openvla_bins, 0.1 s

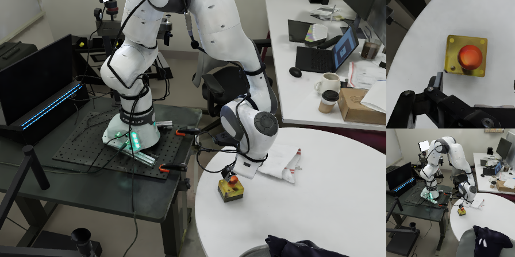R 160 167 1128, -10 52 85, 92 -27 28, 84. Camera 984, -1 -77 -64

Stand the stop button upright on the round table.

128 125 123 128 128 128 255
